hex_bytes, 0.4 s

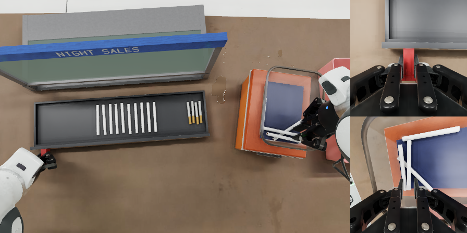R 337 690 62, -20 96 -21, 26 26 93, 23. L -383 833 3, -3 94 34, 100 0 9, 18. Camera 877, 2 99 15, 100 -2 0

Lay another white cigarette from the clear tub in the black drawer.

8057FA8008078037FBBB3800800800800800800FFF
